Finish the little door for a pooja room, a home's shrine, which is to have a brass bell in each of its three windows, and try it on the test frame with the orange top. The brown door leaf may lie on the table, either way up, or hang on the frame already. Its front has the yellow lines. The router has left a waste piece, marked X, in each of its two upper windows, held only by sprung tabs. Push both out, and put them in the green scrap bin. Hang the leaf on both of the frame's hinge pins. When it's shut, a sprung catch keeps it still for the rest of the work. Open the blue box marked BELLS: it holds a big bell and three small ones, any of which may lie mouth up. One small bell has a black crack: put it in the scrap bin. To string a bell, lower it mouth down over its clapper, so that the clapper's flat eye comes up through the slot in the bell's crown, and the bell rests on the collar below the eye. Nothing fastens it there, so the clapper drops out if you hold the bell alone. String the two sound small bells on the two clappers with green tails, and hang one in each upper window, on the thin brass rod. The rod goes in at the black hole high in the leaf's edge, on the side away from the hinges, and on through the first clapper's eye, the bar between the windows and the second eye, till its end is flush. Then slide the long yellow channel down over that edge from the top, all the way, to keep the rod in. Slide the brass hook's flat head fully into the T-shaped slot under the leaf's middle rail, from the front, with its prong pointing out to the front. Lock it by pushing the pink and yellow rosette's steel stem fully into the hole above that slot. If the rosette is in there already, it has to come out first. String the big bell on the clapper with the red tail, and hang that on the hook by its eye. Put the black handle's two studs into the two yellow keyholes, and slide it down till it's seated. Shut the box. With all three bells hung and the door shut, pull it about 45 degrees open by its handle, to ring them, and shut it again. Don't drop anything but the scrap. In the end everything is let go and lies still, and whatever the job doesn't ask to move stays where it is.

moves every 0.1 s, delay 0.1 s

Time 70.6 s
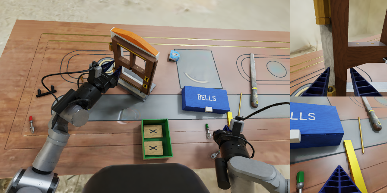C564 R611673294533556576595480474000e625586212 L485648358554496584584499446041e425657236

R481500504502495507500e499535456 L500502500
R479498506503495507500e495537460 L500502500
R478494510505494507500e492538465 L501502500
R477491512507494507500e489537469 L501502500
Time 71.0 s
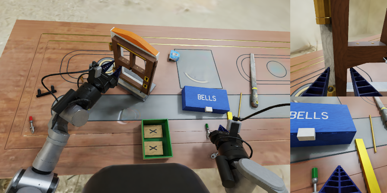C564 R603673297520556580598490482000e623601195 L485648358554496584584500446041e425657236

R479488512507495505500e487535474
R481487511507495504500e486532479
R482485511508495504500e486528482
R486487510507496504500e486524486
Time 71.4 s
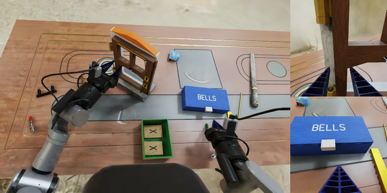C564 R595668301511549587599497490000e618614186 L485648358554496584584500446041e425657236

R489488508506497503500e488520490
R493490506505499502500e491515493
R496495503503499501500e495509497
R497498502e498503499
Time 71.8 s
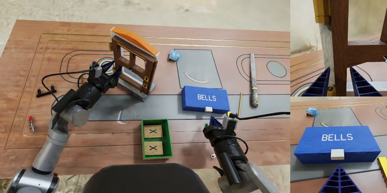C564 R592664304506543590600500493000e614620182 L485648358554497584584500446041e425657236

hold
hold
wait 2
R500514502 L494500490
R501528506 L487501480
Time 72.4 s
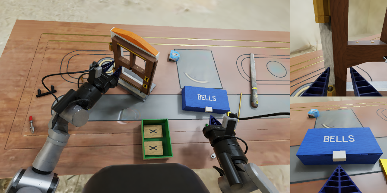C564 R592665305506542591600500493000e614622184 L485648356554496584584500446041e424658234

R500523516 L482502476
R500509526 L483501476
R499486521 L484500476
R499472510 L483501476
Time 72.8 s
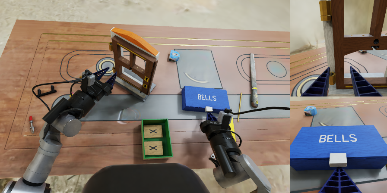C564 R593670311506543590600501493000e615626189 L479649348554497584584500446041e419659227

R501463513 L489500486
R503465518 L496499496
R502465520499500499500 L499498500
R499466520495500499500
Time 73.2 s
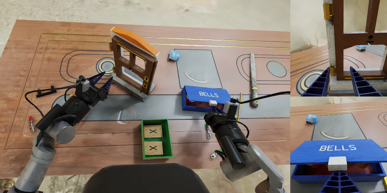C564 R593657318506545589600501492000e622615201 L476649343554497584584500446041e416659221

R498469525491500500500
R502474530487500500500
R505478533486500500500
R501488529488499500500
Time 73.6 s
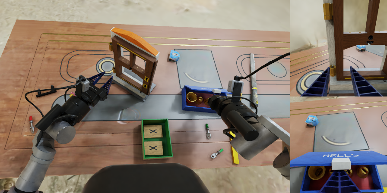C564 R592647329504561579600502493000e625597219 L476649343554497584584500446041e416659221

R506492520491501499500
R509494522491501499500e495520530
R505495530489501500500
R500497532491501502500
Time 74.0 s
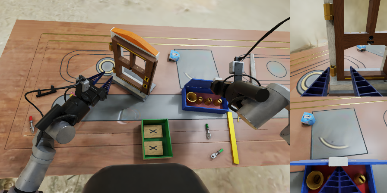C564 R594645337505571570600499493000e623590232 L475649343554497584584500446041e416659221

R500497530494501502500
R502501515496501500500
R501501504
R500509489498500500523
